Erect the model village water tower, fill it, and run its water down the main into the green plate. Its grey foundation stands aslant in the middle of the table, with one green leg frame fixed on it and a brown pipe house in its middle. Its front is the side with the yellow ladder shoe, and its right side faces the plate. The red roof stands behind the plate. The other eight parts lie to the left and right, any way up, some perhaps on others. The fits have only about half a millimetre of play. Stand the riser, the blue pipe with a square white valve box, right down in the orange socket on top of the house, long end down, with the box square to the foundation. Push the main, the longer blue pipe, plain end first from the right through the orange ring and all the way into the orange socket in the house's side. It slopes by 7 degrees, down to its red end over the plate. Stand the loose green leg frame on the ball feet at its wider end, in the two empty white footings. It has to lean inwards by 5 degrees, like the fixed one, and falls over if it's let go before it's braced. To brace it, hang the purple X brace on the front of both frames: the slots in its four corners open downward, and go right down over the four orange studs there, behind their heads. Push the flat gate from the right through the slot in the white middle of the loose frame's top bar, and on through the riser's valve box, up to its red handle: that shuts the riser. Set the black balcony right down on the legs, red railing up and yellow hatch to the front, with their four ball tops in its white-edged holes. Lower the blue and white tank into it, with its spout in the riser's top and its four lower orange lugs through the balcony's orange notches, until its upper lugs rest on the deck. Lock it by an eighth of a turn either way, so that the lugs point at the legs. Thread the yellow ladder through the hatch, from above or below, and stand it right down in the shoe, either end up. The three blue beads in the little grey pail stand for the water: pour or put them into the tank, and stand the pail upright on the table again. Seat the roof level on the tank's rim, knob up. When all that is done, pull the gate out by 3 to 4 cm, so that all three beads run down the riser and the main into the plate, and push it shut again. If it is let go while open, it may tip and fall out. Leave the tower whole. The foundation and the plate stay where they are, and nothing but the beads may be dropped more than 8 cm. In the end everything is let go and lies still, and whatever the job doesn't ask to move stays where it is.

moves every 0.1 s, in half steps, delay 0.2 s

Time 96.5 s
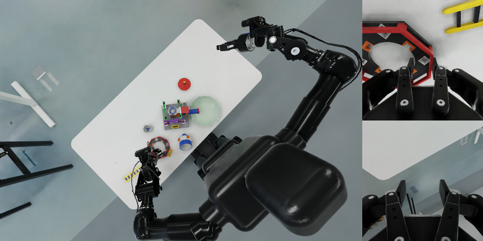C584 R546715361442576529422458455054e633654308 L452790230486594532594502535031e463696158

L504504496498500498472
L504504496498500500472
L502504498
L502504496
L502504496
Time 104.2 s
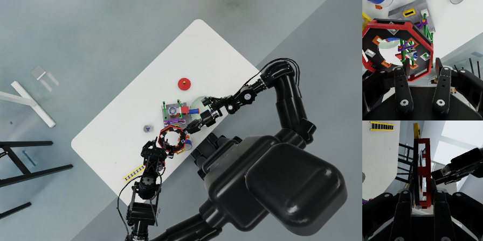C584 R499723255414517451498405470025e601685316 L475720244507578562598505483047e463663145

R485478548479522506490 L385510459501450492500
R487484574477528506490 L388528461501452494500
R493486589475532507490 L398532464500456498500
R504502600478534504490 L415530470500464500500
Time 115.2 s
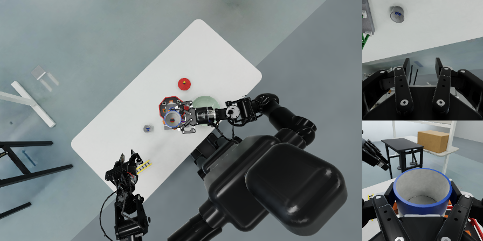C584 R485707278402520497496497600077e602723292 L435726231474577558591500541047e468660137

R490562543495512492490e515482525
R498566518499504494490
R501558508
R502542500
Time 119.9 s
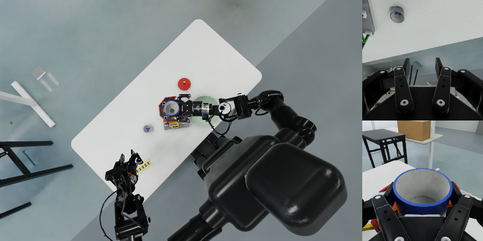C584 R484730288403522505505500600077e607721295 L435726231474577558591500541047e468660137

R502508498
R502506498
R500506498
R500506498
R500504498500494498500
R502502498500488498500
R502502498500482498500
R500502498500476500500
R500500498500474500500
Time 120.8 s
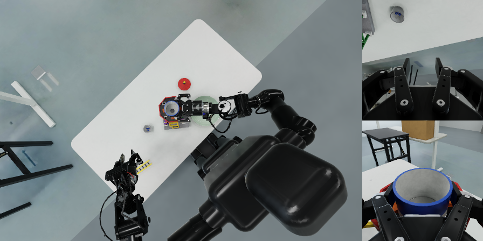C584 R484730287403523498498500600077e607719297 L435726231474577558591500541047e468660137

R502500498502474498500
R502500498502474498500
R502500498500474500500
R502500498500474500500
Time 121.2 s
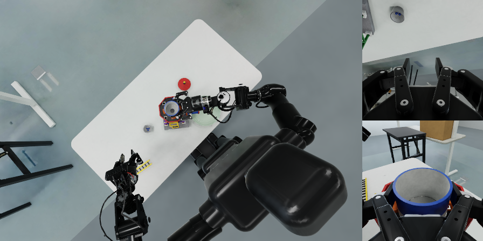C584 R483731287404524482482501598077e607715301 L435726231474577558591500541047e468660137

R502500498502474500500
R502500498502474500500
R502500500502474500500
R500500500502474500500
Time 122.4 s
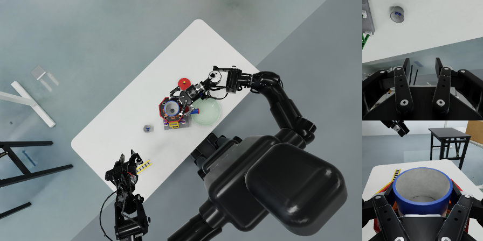C584 R483731286419523445444501583077e594700310 L435726231474577558591500541047e468660137

hold
R500498502
hold
R500498502502500500514
R500498500502500500511e500490504
R500494500500500500508
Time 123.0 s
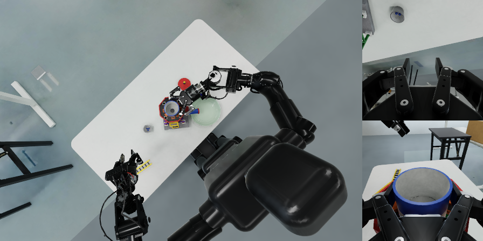C584 R483731286420523445444501583078e594699310 L435726231474577558591500541047e468660137

R498492500
hold
hold
hold
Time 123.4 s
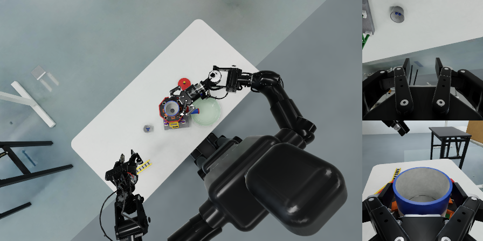C584 R483731286420524445444501583087e594699311 L435726231474577558591500541047e468660137

R500500500500510500500
R498500502500520500500
R504502500500522500500
R504502500500524500500
R504502500500514500495
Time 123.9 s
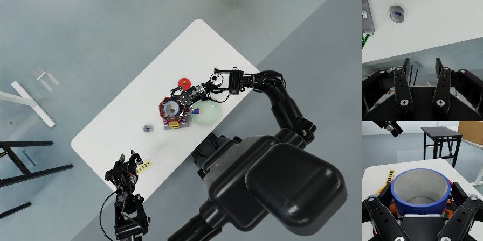C584 R483730286415524453452500588087e597699311 L435726231474577558591500541047e468660137

R504502496498502500495e504494504
R500500502500500500495
R500500502502500500495
R500500502500500500495
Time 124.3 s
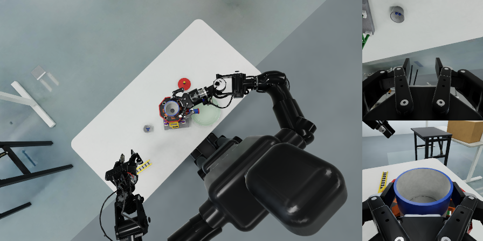C584 R483730286411523460459501591082e601699311 L435726231474577558591500541047e468660137

R500502500500500500495
R500500500500500500495
R500500500500500500495
R500500500500500500495
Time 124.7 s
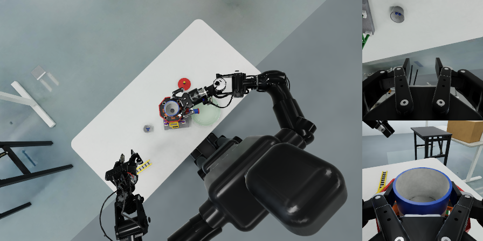C584 R483730287411524460459500591077e601699311 L435726231474577558591500541047e468660137

R500500500500500500495
R500500498500494500508
R502502498500490500500
R500502498500484500500
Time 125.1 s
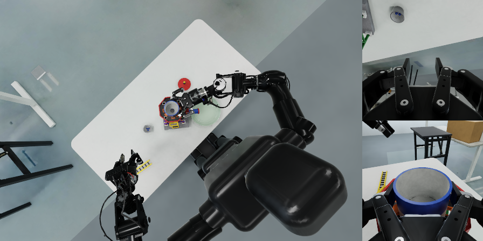C584 R484730286412524459458500591077e600699311 L435726231474577558591500541047e468660137

R500502498500480500500
R500502498500484498500
R498502500500488498500
R500502500500494500500
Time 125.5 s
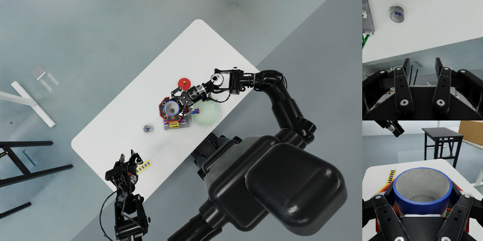C584 R484730286417523450448500586077e597698311 L435726231474577558591500541047e468660137

R498502500e492488503
Re496488504
hold
hold
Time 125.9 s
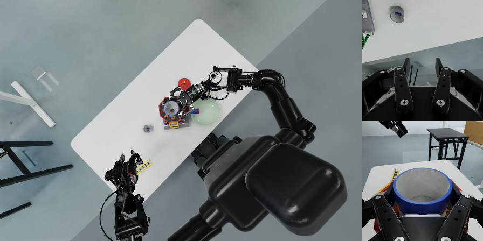C584 R483730286419523447445501584077e594697311 L435726231474577558591500541047e468660137

hold
R500502500500500498514 L497512506
R500502500500500498511 L493522511502502502500
R500500500500500500508 L492548517500508502500
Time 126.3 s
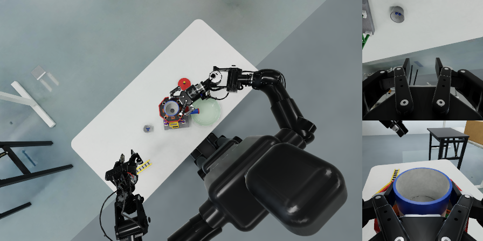C584 R483731286419524447445501584079e594696312 L435727231474577559591500541047e468661137

L490566519500514502500
R509496505e505482508 L498596522494526505500
R517492510e511476511 L504616520491534509500
R535486525 L522634504483550512500
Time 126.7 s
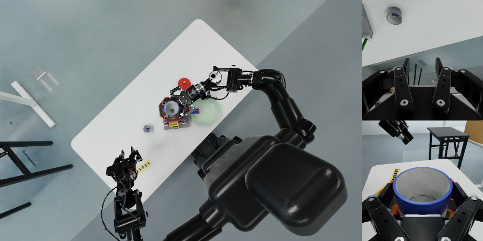C584 R483730286419523446445501584087e595695312 L432736235476575561594503533047e465664141

R545482532 L535642488477564514500
R560470538510500501500 L542634458469574513500
R568458537516500502500 L544622435465580512500
R556448520538502502460 L530594415461576510500
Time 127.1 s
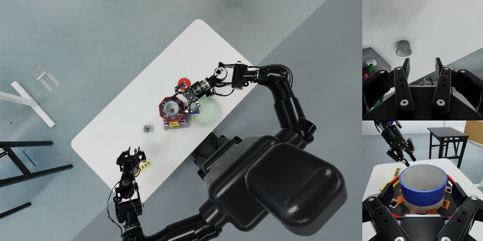C584 R491727290419524446445500583087e601690314 L436761233492581557599515492047e460672151

R542448500559502502460 L519570406459574508500
R519456484571502511460e543424504 L499540410463562508500
R501474488578504518460e522446500 L490526417466552505500e491480551
R498480476579498522460 L488522441476536504500e491482553
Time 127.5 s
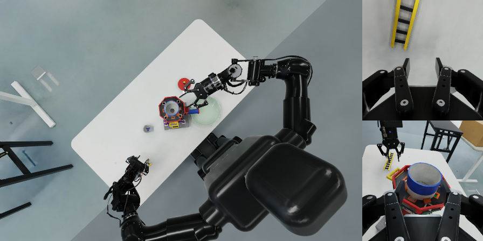C584 R500717294417539461448466578045e613678317 L441780212512596527575509434047e458676161

R499476468579492526469 L485522467484526506500
R504476459572484519487 L495522492494514503500
R510476455565480512500 L504524498
R510480463559480504500 L506516499e499500526
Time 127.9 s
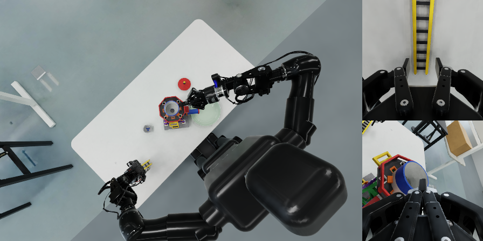C584 R500713288411542481454423543000e615670317 L438784204513598512560502420047e457675168

R513488469550482499500 L504508498e499490526
R510492479540486498500 L496498504
R509494485532490497500 L497496508
R507496491524494498500
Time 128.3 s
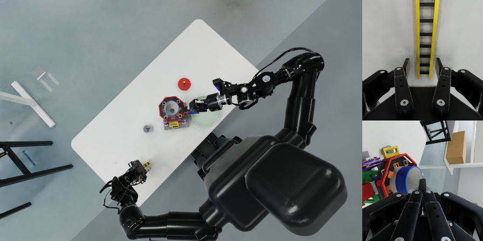C584 R502710282413547487452413507000e613665317 L439787203513598512560501420047e457675172

R503494492516496498500 Le500490522
R502498496506498499500 Le500490522
L496498504
hold
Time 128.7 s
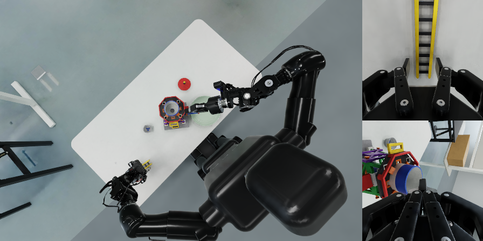C584 R503709280414550490451413495000e611662316 L439787203514598512560501420047e457674173

L501502492
L501502494
hold
hold
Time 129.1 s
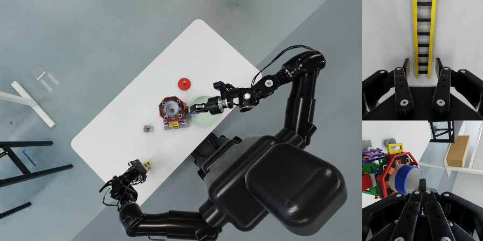C584 R503709280414549490451413495000e611662316 L439787203513598512560501420047e457673174

hold
hold
hold
L502508502
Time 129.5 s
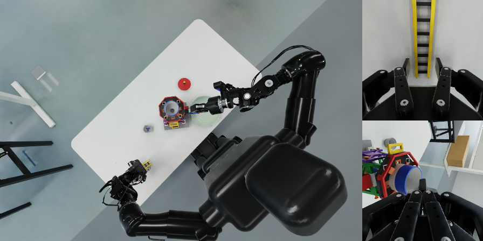C584 R503709280414549490451413495000e611662316 L439787203513598512560501420047e457673175

L502514504
L502516500498498500500
L502514500e503502528
L502516500e503502532
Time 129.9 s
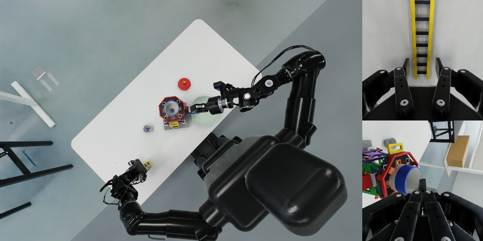C584 R503709280414549490451413495000e611662316 L439788204513598512560502420047e457674176

L500510502
L500510504
L500510500
L502508498500500500460e504504518
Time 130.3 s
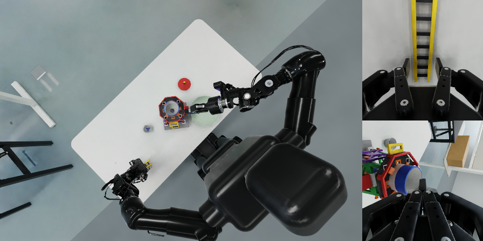C584 R503709280414549490451413495000e611662316 L440791205513598512561501420047e457675180

L502504500500500500460e502500518
L498500500500502500465
L498500502500500500468
L498500498500500500468
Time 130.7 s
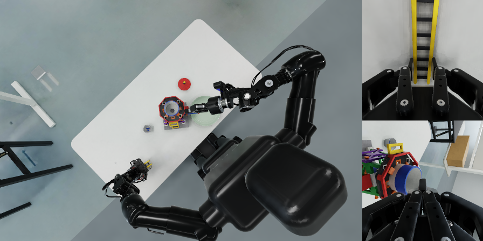C584 R503709280414549490451413495000e611662316 L440792205513598512560501420032e458676182

L500502498498500500468
hold
hold
hold
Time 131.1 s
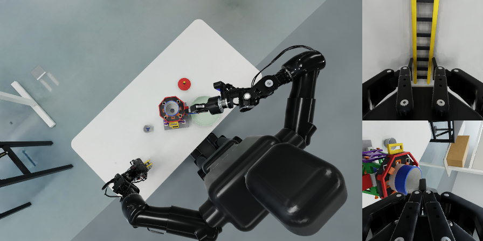C584 R503709280414549490451413495000e611662316 L440792205513598512560501420032e458675182

hold
R492504499 L500488500
R484510500 L500476500
R468520497 L498460504504488500490
R455528494 L499452506506476499490
R449536489 L503454512509454493490e498456476
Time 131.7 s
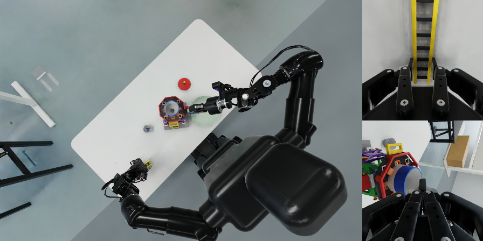C584 R500711280414549490451413495000e607663316 L441788204513598512563501422032e457672180

R445542489 L508462519513438489490e499464472
R457540492 L516466522511428485490
R469536493 L527466525512420479490
R485528495 L533468529513420471490
